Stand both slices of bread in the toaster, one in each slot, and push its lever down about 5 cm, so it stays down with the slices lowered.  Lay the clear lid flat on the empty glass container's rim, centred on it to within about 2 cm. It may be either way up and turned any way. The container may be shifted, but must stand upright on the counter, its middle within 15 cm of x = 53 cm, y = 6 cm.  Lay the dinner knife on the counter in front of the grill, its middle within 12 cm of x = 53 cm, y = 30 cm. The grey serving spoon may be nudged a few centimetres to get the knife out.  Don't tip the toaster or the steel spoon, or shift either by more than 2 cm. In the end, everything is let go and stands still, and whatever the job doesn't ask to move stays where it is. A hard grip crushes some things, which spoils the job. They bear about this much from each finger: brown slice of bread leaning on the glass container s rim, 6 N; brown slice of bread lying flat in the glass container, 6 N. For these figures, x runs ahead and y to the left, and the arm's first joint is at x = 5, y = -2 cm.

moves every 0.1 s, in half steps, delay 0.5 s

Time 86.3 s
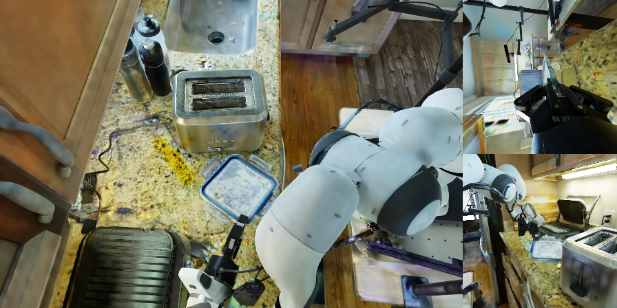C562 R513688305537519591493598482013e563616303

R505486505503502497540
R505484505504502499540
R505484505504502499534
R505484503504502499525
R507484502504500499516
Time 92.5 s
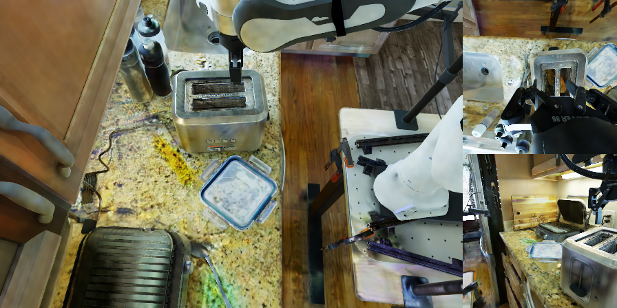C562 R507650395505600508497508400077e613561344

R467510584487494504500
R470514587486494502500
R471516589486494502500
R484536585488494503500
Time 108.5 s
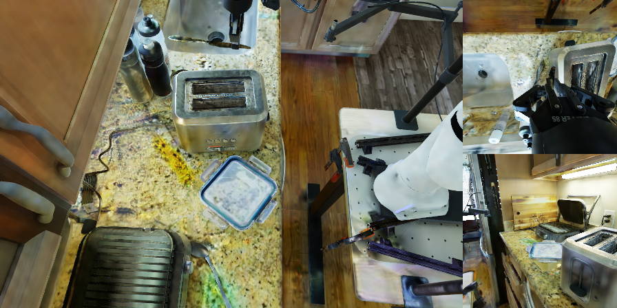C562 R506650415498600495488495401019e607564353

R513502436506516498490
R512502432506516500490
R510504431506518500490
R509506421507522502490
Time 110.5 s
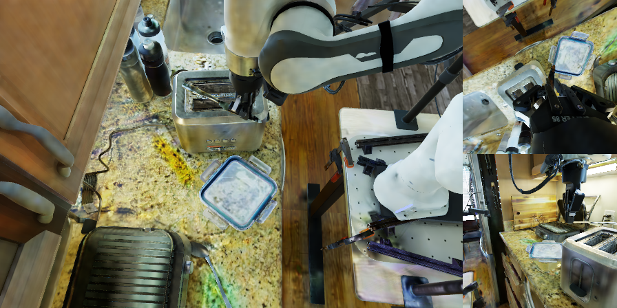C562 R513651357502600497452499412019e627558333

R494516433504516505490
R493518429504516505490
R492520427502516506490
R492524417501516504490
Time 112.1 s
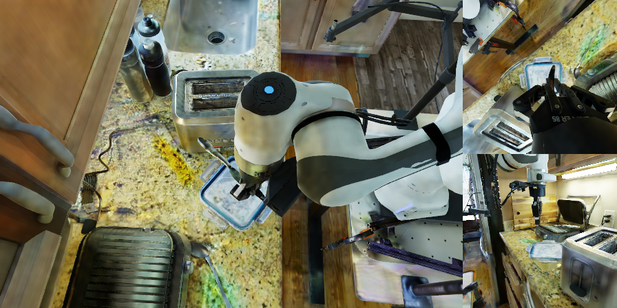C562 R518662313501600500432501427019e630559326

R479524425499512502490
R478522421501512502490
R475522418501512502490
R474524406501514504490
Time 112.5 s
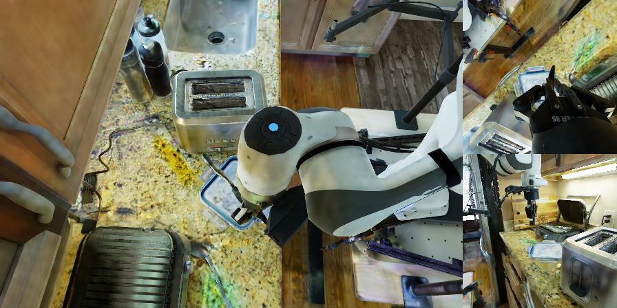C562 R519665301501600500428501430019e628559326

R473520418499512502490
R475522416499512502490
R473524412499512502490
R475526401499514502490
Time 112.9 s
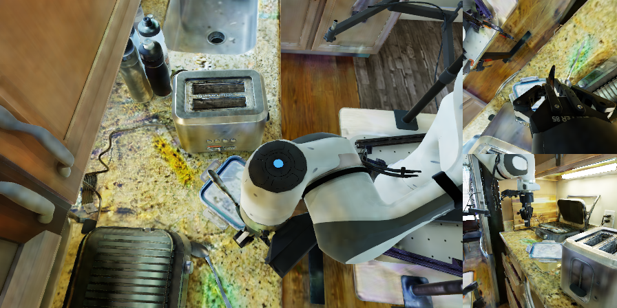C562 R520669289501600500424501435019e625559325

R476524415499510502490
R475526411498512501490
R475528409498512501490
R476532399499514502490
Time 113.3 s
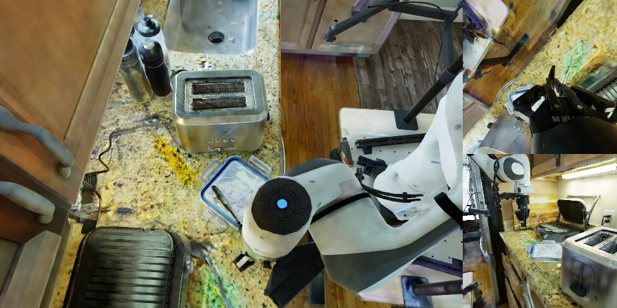C562 R521672279501600500421501439019e621560325

R476528415498510501490
R476544422498510501490
R474560430496510501490
R474566435497510503490
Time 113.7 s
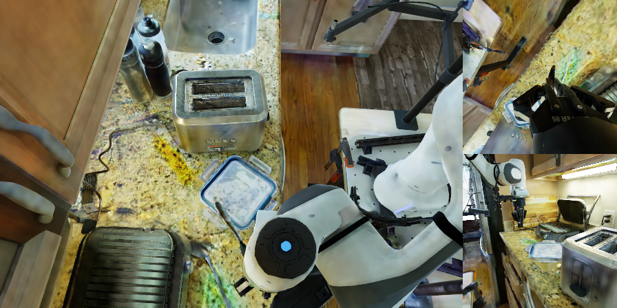C562 R521675268501600501418501442019e614561325

R476584444498508501490
R476594457
R474590466
R474590472
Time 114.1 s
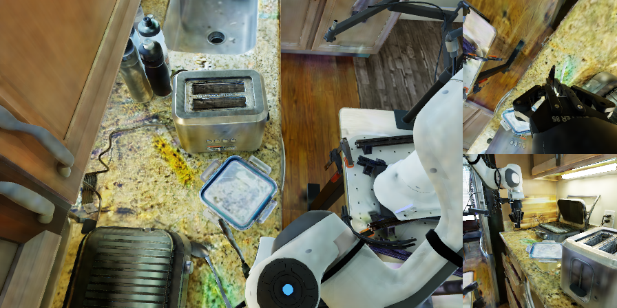C562 R521679258501600501416501446019e607564325

R473580476
R475566478
R476558480
R478550479
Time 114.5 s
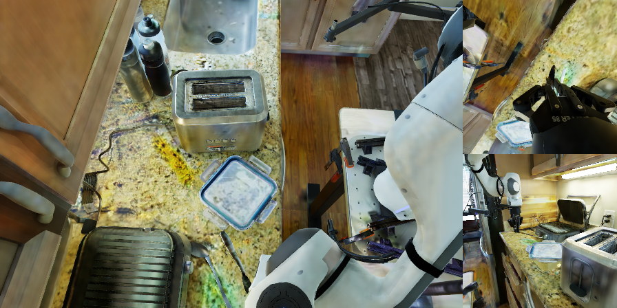C562 R522689252501600501415501448019e598567324

R478544481
R478540481
R479538483
R479530483
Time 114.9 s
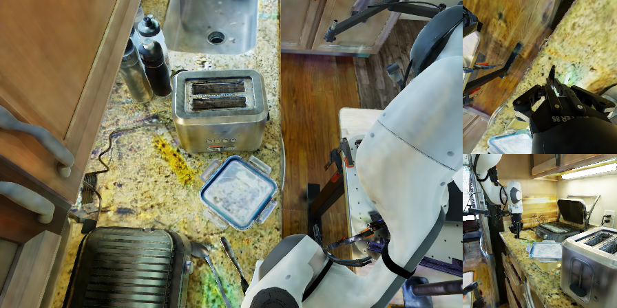C562 R521700251502600500414502448019e591572323

R479530485
R479530485
R480534487
R480530487
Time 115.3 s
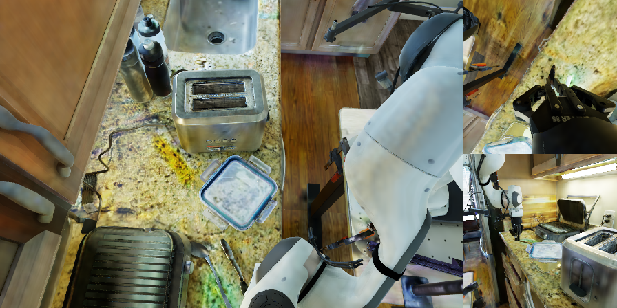C562 R521704251502600500414502448019e588573323

R482526486
R482520486
R479518485
R480516487
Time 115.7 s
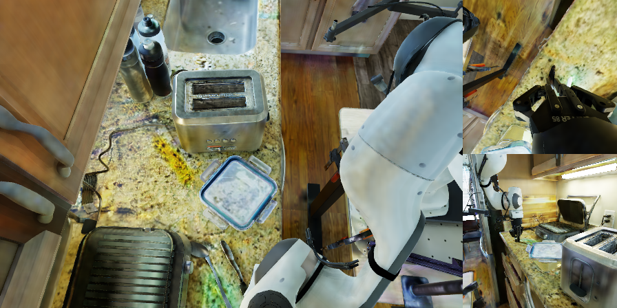C562 R521706250502600500414502449019e587575322

R480516487
R484516488
R491512490
R494508493
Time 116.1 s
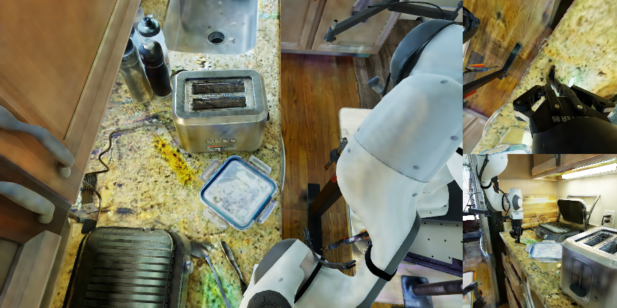C562 R521708250502600500414502449019e586575322

R499504498
hold
hold
hold
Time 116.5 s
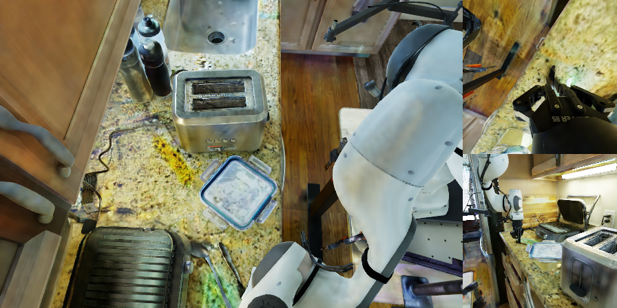C562 R518709249501600500414501449019e584577321

hold
hold
hold
hold
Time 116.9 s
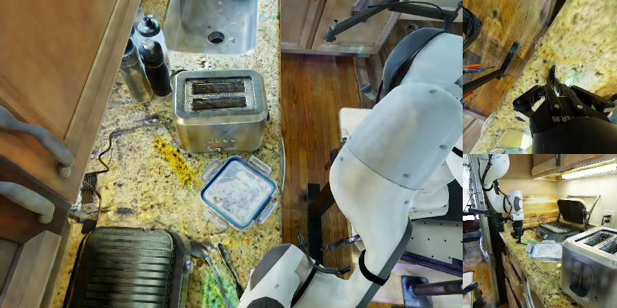C562 R518710249500600500414501449019e584577320

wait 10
R501496502500500500514
R501498502500498500513
R501498502500498500512
R499496498
R499494496
R499494496
R499494498
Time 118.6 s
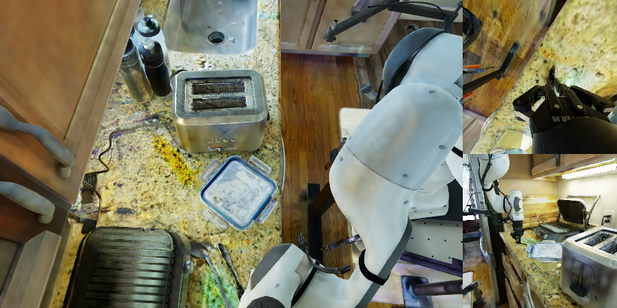C562 R518710249501600500414501450028e584577320

R499496498
hold
hold
hold
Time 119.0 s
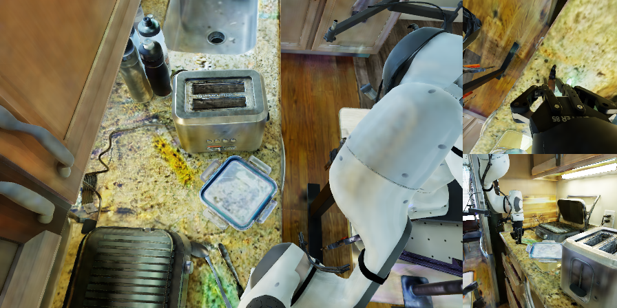C562 R518710249501600500414501449031e584577321

hold
hold
R500476500
R501452502
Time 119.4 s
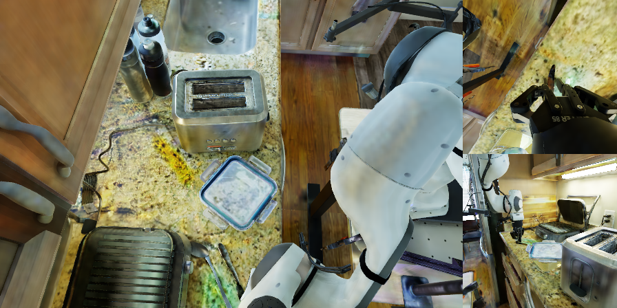C562 R518710249500600500414500449031e584577321

R500422508500488500500
R500400516502478499500
R503392526504466499500
R505390532504458499500
R506394536504454499500
R506398536504452499500
R505410534506456498500
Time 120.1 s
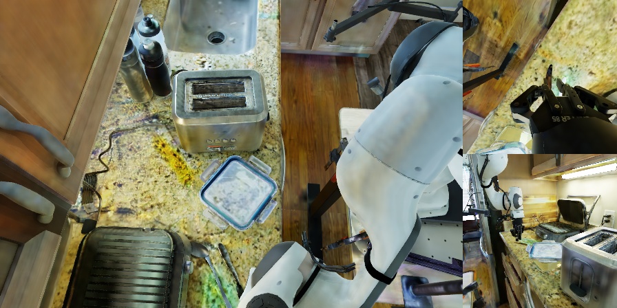C562 R517704248500600498416499446031e587575322

R506420529506460498500
R506446521504472499500
R504468513503484497500
R502484508503494497500
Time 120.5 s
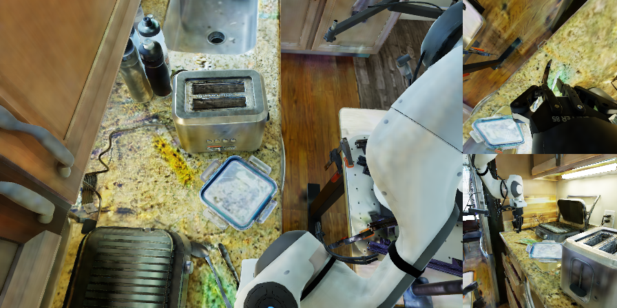C562 R517686251500600498431498428031e597568324

R504494505
R501496504
R501496504
R501496502
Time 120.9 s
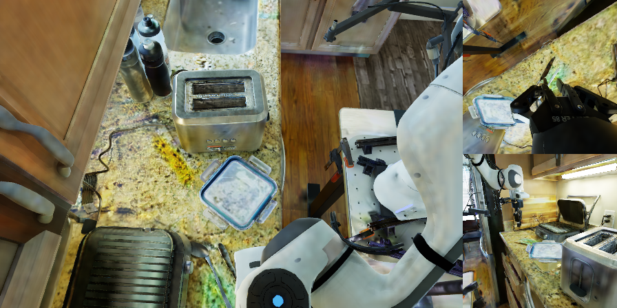C562 R517677254499600499443498418031e603565325

R498494501
R497494497
R497496497
hold
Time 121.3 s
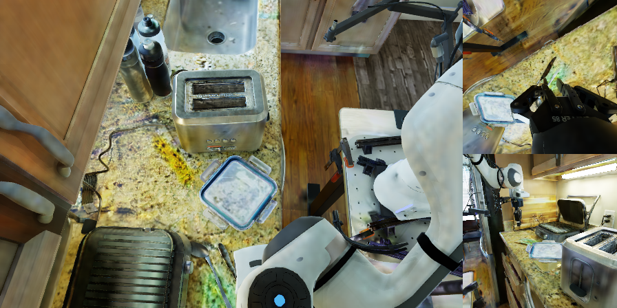C562 R517677255499600500445499417031e604565325

hold
hold
R499504498
R499504498
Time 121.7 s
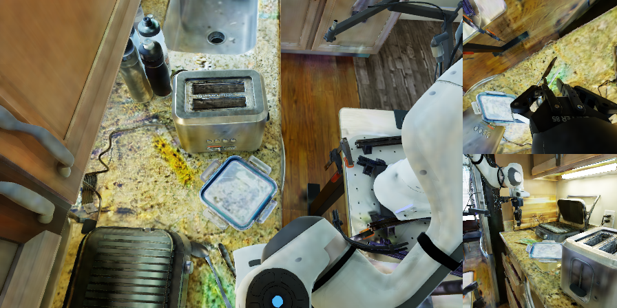C562 R517676255500600500445500417031e604565325

R499504498
hold
hold
hold
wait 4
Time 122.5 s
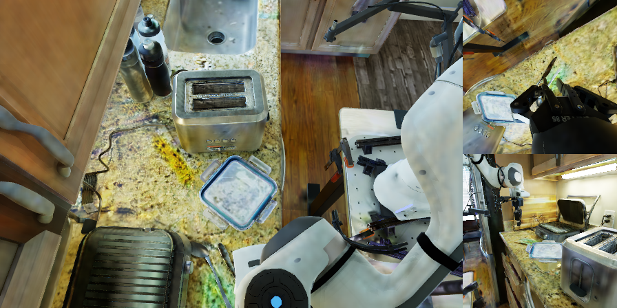C562 R518676255501600500445501417031e604565325

hold
hold
hold
hold
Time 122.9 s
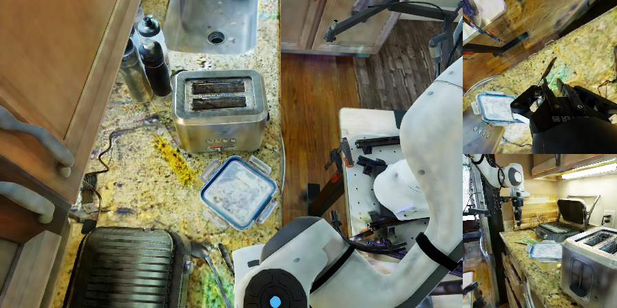C562 R517676255501600500445501417031e603565325

hold
hold
hold
hold
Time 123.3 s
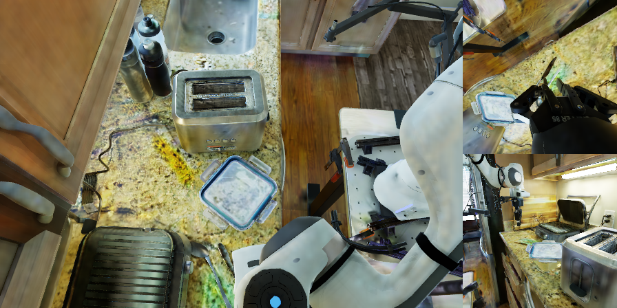C562 R517676255501600500445501417031e603565325

hold
hold
hold
hold
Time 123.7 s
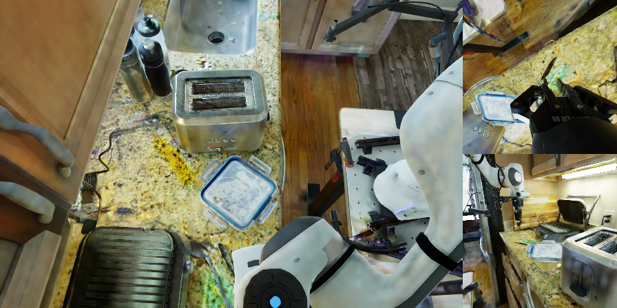C562 R517676255501600500445501417031e603565325

done
